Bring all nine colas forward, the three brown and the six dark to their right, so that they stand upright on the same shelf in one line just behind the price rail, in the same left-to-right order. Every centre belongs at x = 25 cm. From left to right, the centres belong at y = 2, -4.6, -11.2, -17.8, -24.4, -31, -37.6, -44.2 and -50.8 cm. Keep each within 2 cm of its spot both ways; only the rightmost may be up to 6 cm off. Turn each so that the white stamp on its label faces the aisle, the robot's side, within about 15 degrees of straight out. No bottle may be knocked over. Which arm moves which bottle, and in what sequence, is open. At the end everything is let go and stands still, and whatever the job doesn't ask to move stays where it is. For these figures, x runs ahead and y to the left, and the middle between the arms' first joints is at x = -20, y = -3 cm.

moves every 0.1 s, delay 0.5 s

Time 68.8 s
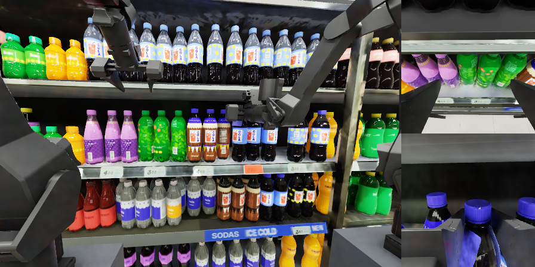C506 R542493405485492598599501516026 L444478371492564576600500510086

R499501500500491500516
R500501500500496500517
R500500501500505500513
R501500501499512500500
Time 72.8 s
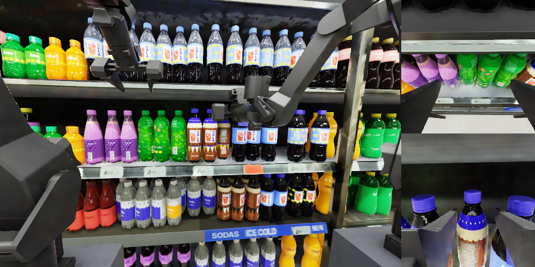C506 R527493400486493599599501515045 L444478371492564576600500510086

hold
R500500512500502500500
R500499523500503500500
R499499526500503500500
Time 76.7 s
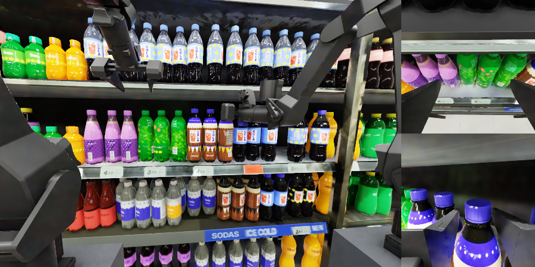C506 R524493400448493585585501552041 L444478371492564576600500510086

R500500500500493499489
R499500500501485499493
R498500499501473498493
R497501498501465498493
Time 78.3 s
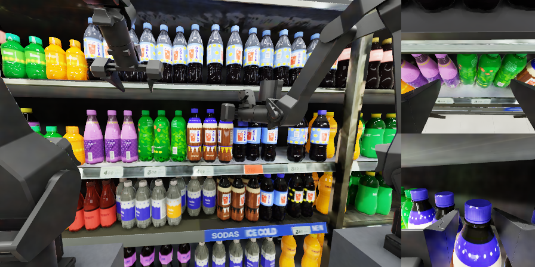C506 R524493400448493585585501553041 L444478371492564576600500510086

R500500500500493499489
R499500500501485499493
R498500499501473498493
R497500498501465498493
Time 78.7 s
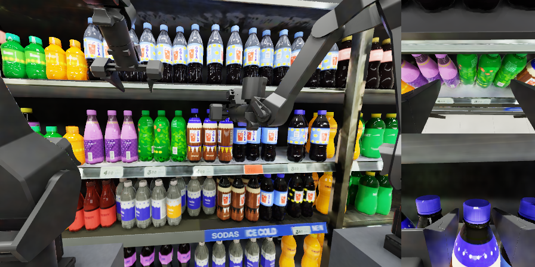C506 R525493401483493598599501517035 L444478371492564576600500510086

R498501497500469498490
R497500497500477499490
R498500499500489500517
R500500500500495500517
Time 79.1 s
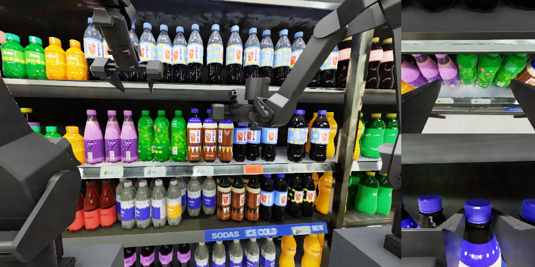C506 R525493401471493595596500529026 L444478371492564576600500510086

R501499501500508500513
R501499502500516501500
R502500502499528502500
R504500503499536502500
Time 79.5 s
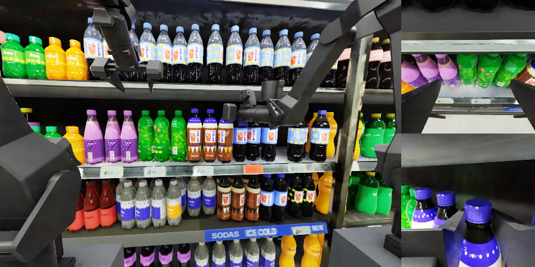C506 R524493400437493578578501563027 L444478371492564576600500510086

R504500502499532502500
R504500501499524502500
R501500500499512501477
R500500500500505500477
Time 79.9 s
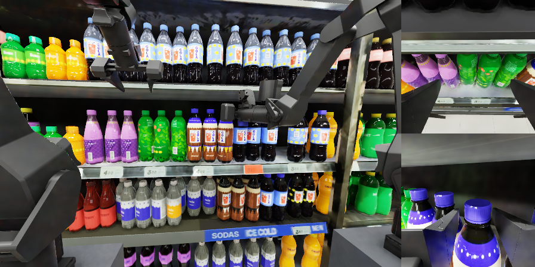C506 R524493400448493585585501552041 L444478371492564576600500510086

R500500500501493500489
R499500500501485499493
R498500499500473498493
R497500498501465498493
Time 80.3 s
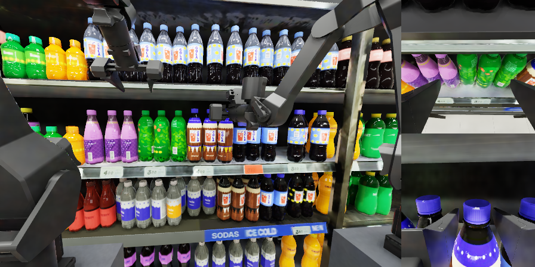C506 R525493401483493598599501517035 L444478371492564576600500510086

R498500497501469498490
R497501497500477498490
R498500500500489499517
R499501500500495500517
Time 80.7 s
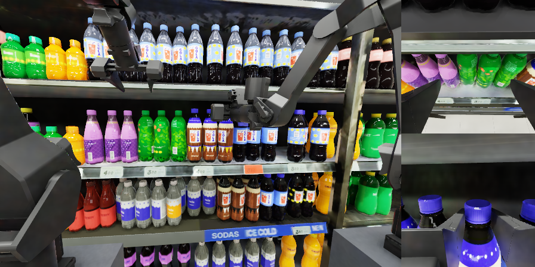C506 R525493401471492595596500529026 L444478371492564576600500510086

R501500501500507501513
R502499501499516502500
R502500502499528502500
R503500502499536502500
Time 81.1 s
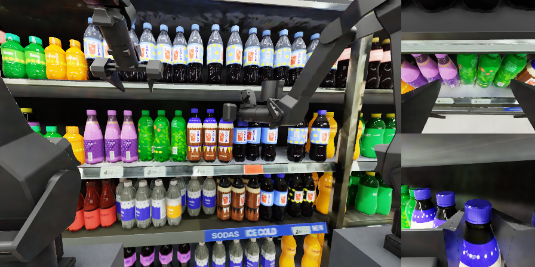C506 R524493400438493578578500563027 L444478371492564576600500510086

R504501502499532502500
R504500502499524502500
R502500501499512501477
R501500500500506500477
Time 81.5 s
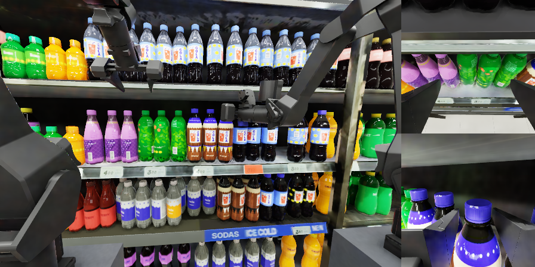C506 R524493401448493585585501553041 L444478371492564576600500510086

R501500500500493499489
R499500499500484499493
R498500499501473498493
R497501498501466498493
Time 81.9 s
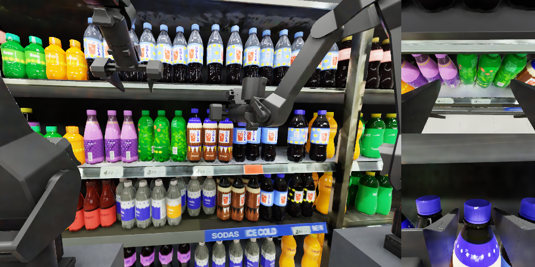C506 R525493401483493598599501517035 L444478371492564576600500510086

R498501497501469498490
R497500497501476499490
R498501500500488499490
R499500500500496500504
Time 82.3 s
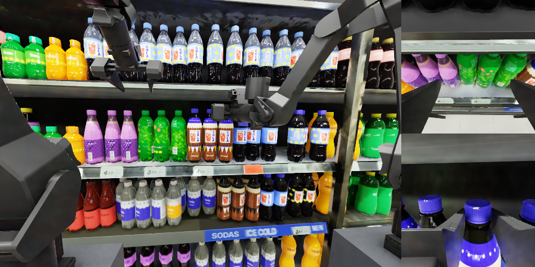C506 R525493401470493595595501530026 L444478371492564576600500510086

hold
hold
R500500500500500500490
hold
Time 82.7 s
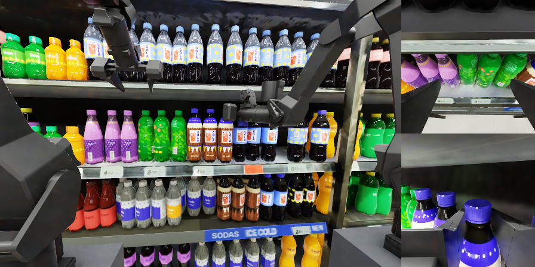C506 R524493400437492577577501563025 L444478371492564576600500510086

R501500501499501500522
R501500500500501500522
R504500495500504500516
R508500490500507500500
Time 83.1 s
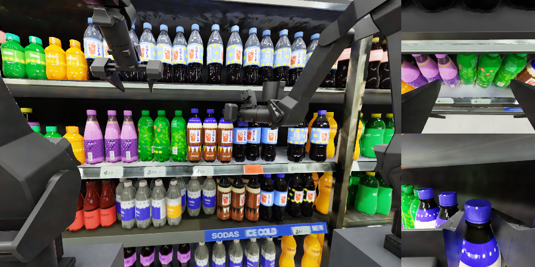C506 R524493400436492576576501565025 L444478371492564576600500510086

R517501483499513500500
R523500479500517501500
R533500486500523501500
R540500495499527501500
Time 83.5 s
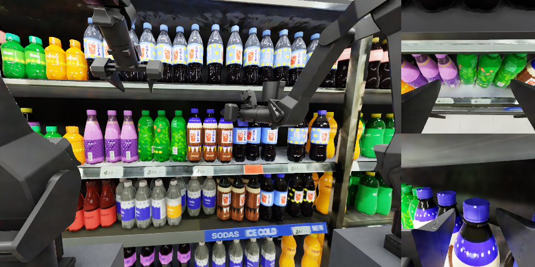C506 R524493400437493577577501564048 L444478371492564576600500510086

R546500505499529502500
R547501510500530502500
R542500513500527501500
R533499512500522500500
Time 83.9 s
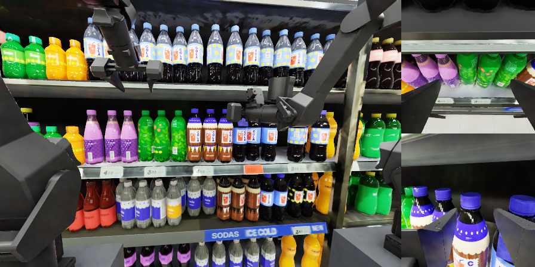C506 R532493394452493588588501548045 L444478371492564576600500510086

R521499510500515500500
R515501508499511501500
R507499504500506501500
R502500501
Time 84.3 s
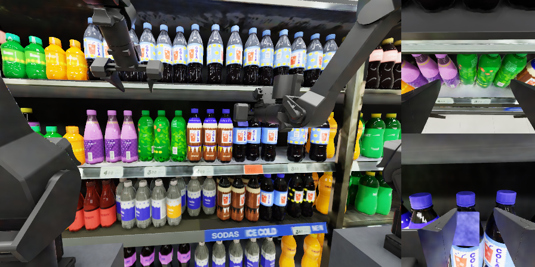C506 R549493395490493599600501510045 L444478371492564576600500510086

hold
hold
hold
R501499512
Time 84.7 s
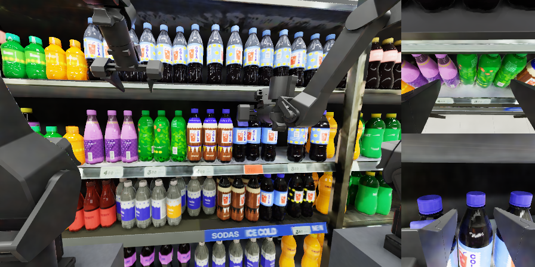C506 R558493399510493599599501490045 L444478371492564576600500510086

R503499524500502500500
R502498526
R500499522500503500500
R500499513500502500473
R500499506500501500473
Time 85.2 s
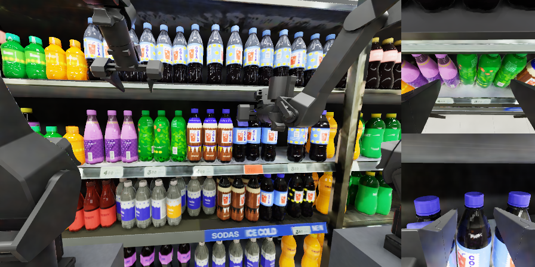C506 R558493400512493599599501488045 L444478371492564576600500510086

R500500501500500500485
R500500501500500500493
R500500500500500500493
R500499500500500500493
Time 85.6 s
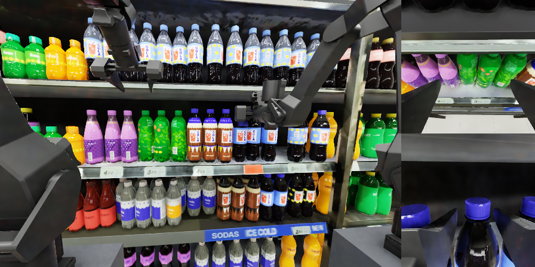C506 R559493409514493599599501486039 L444478371492564576600500510086

R500496500
R500492501502499500490
R500493502502493499490
R500495502502488499490
R500495500502480499504
R499496498501476498500
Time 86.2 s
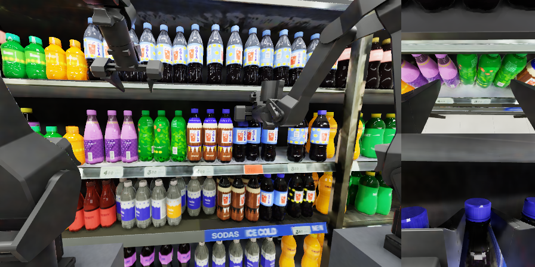C506 R559493410515493599599501485025 L444478371492564576600500510086

R499496493501474498500
R498496488501474499500
R499497489501481499490
R499497492502487499490
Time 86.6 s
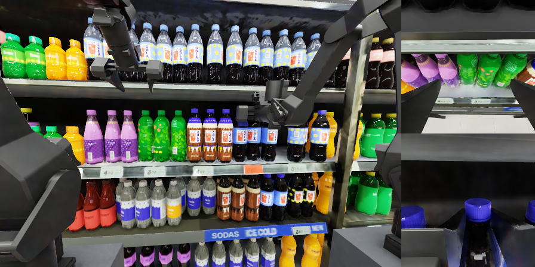C506 R559493411503493600600500497025 L444478371492564576600500510086

R499501496501494499504
R500503498500497499500
R499502499
hold
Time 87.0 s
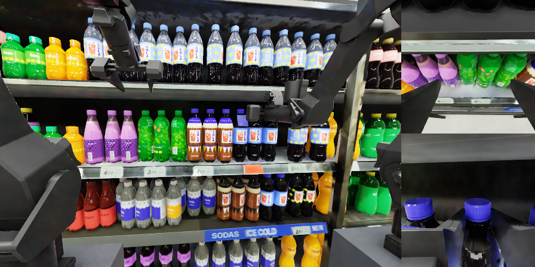C506 R559493408469494595595501531025 L444478371492564576600500510086

R500500500500500500490
hold
R500500500500501500517
R500500501500501500518
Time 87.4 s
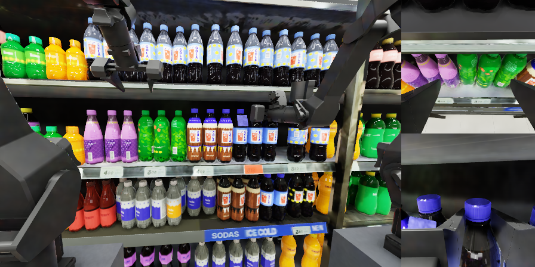C506 R558493406461493592592501539025 L444478371492564576600500510086

R500500502500505501513
R500499502500510501500
R500500502499512501500
R501499501500513501500
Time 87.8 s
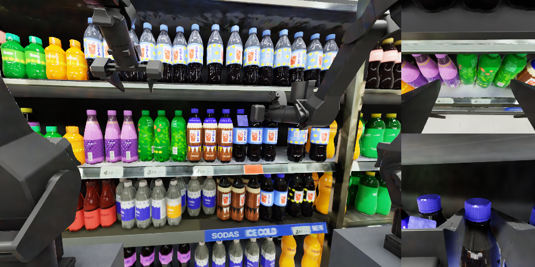C506 R558493406461493592592500539027 L444478371492564576600500510086

R502500501500509501477
R501500500500504500477
R500500499500496500489
R499500499500491499493
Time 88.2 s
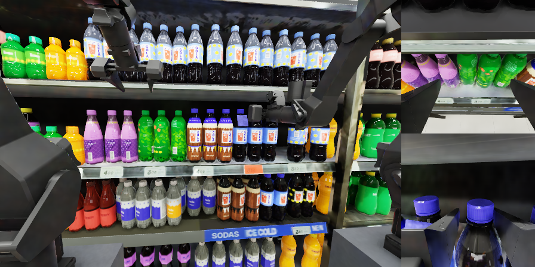C506 R558493407469493595595501531040 L444478371492564576600500510086

R498501499500487499493
R497500500500486499493
R498500500500491500490
hold
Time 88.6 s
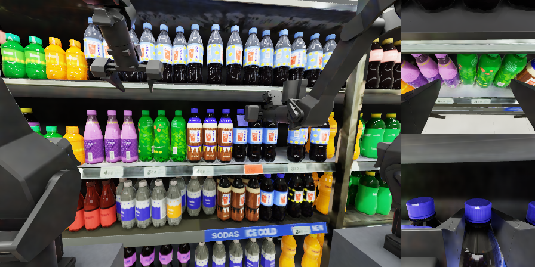C506 R559493407478493597598501522026 L444478371492564576600500510086

hold
hold
hold
R501500500500501500522
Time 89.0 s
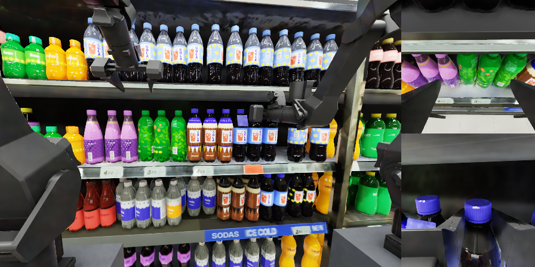C506 R558493407462493592592500538026 L444478371492564576600500510086

R500499500500500500522
R505501492500502500516
R509500484500503500500
R520501476500507500500
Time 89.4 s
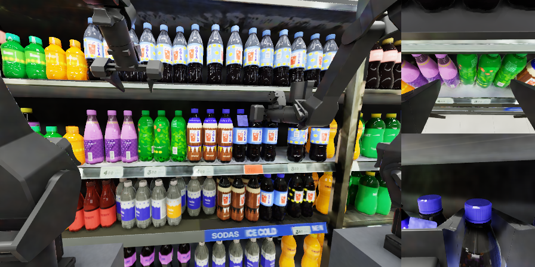C506 R558493407461493592592501540026 L444478371492564576600500510086

R529500473500509500500
R544500481500512500500
R556500491500514500500
R565500498500516500500
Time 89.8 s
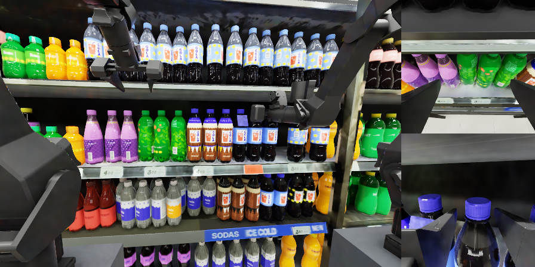C506 R559493405462493592593501538046 L444478371492564576600500510086

R567501501500517500500
R558499502500515500500
R549498502500513500500
R533499501500509500500
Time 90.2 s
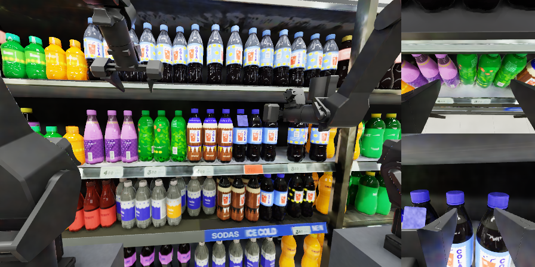C506 R573493397476493597597501524046 L444478371492564576600500510086

R523500501500506500500
R510499501
R505499500
hold
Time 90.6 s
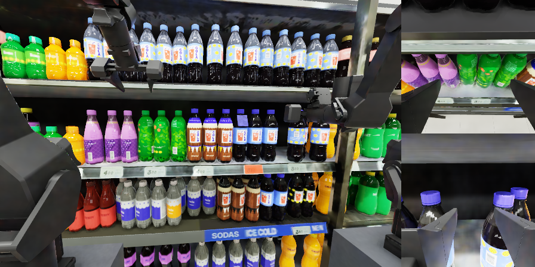C506 R598493397497493600600501503046 L444478371492564576600500510086

hold
hold
hold
R501499512500499499500
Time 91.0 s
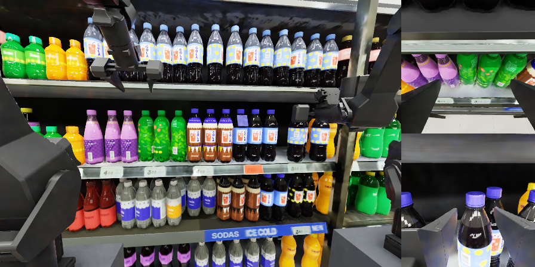C506 R606493397504493600600501496046 L444478371492564576600500510086

R503500523500498500500
R501499526500498500500
R499500523500498500500
R498499514500498500472
R500500506500499500472
R500501501500500500485
R500501500500500500493
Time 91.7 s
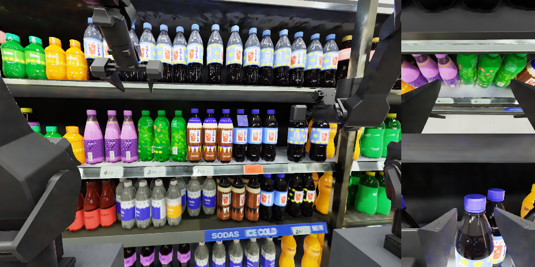C506 R607493402503493600600501497046 L444478371492564576600500510086

R500500500500500500493
R500501500500500500493
R500497500
R500494500501500500490
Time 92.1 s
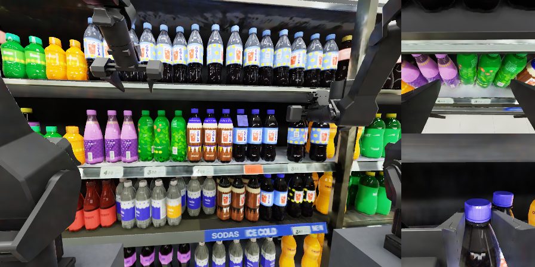C506 R606493407500493600600501500026 L444478371492564576600500510086

R493494501502505500490
R485495501502509501490
R475496503501516502490
R471496505501521502490
R476497504501517501490
R485496501502512501490
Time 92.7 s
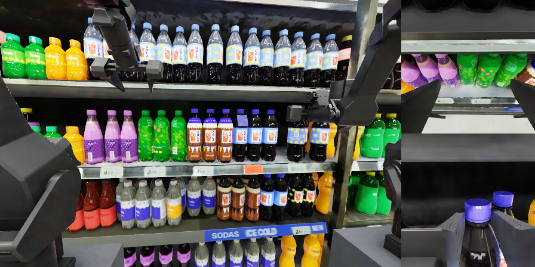C506 R606493407501493600600501499026 L444478371492564576600500510086

R493499501501506501490
R497504501
hold
hold
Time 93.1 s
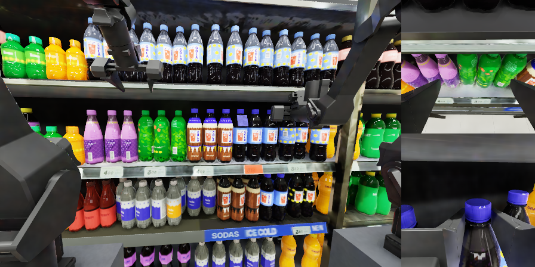C506 R596493409523494597597501477026 L444478371492564576600500510086

hold
hold
R500500500499501500490
R500500501499502500490
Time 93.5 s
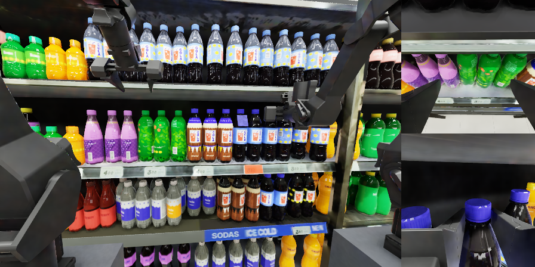C506 R593493409531492595595501469026 L444478371492564576600500510086

R499500501500502500517
R499500500500502500517
R500500501500495500513
R500499502500489499500
R499500501499480498500
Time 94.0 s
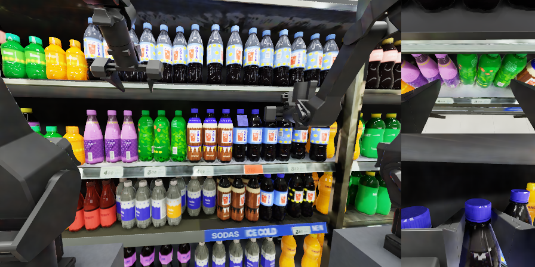C506 R593493409531493595595501469026 L444478371492564576600500510086

R497500500499473498500
R498500499500476498500
R498499500500483499500
R499499501500492500477
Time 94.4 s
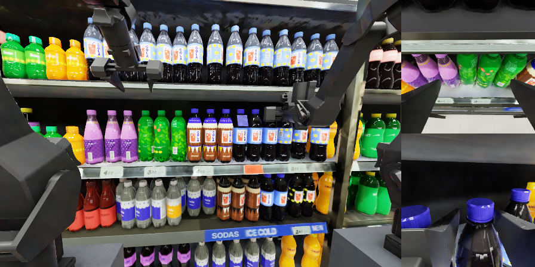C506 R593493410529493596596501471041 L444478371492564576600500510086

R500499501500496500477
R501499501500505500489
R502499501500513501493
R502500501500522502493
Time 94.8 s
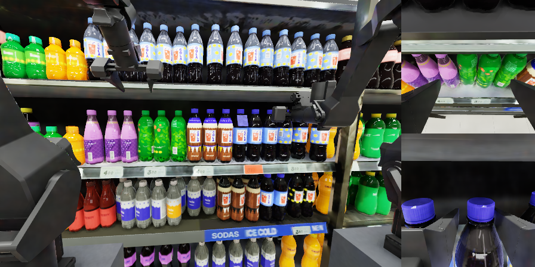C506 R592493410497493600600500503041 L444478371492564576600500510086

R503500501500528502493
R503500500500524501490
R503499499500518501490
R502499500500509501517
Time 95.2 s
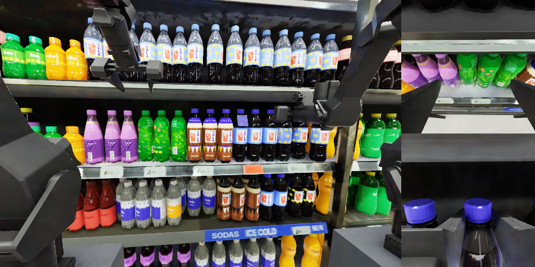C506 R592493410496493600600501504026 L444478371492564576600500510086

R502499500500505500517
R501499500500496499513
R500499500500489499500
R498500500500479498500
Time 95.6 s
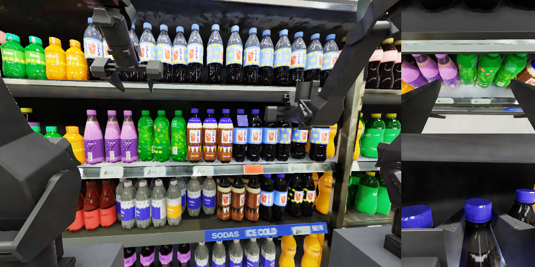C506 R593493410527493596596501473025 L444478371492564576600500510086

R497499500500473498500
R498500499500477499500
R498499500500483499500
R500499501500492499477
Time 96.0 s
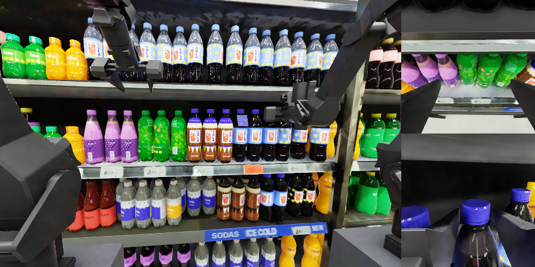C506 R593493410529493596596500471040 L444478371492564576600500510086

R500498501500497500477
R500498501500506501489
R502499501500512501493
R503500501500521501493
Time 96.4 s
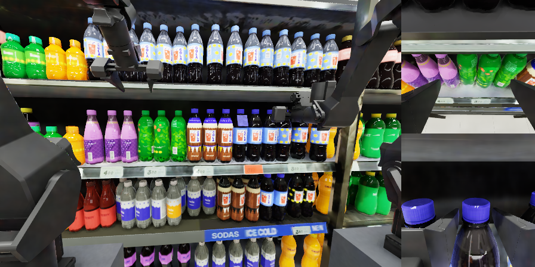C506 R592493410497493600600501503041 L444478371492564576600500510086

R504500500500528502493
R503500500500525502490
R503500500500518501490
R501499500500509501516
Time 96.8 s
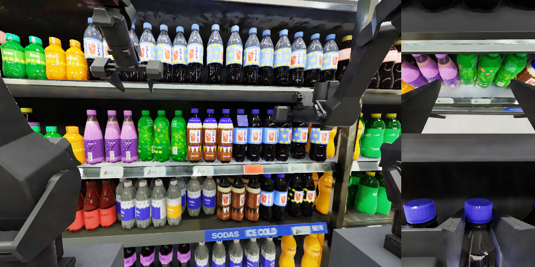C506 R592493410497493600600501503026 L444478371492564576600500510086

R501500500500505501517
R500499500500495500513
R500499500500489499500
R499499500500480498500
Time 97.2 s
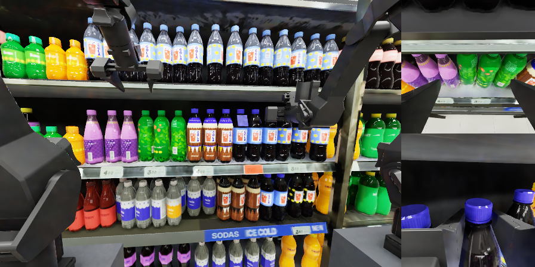C506 R593493410528493596596500472026 L444478371492564576600500510086

R497500500499473498500
R497499499500476498500
R497499500500483499500
R499499501500492500477
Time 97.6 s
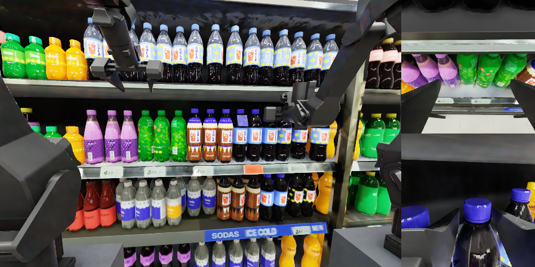C506 R593493410529493596596500471040 L444478371492564576600500510086

R500499501500496500477
R501499501500505500489
R502498501500512501493
R502499501500522502493
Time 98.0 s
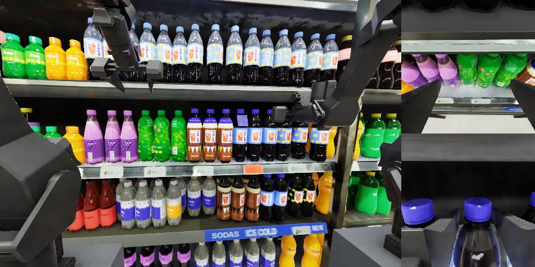C506 R592493410497493600600500503041 L444478371492564576600500510086

R503500500500528502493
R504500500500525501490
R504500500500520501490
R502499500500510501490
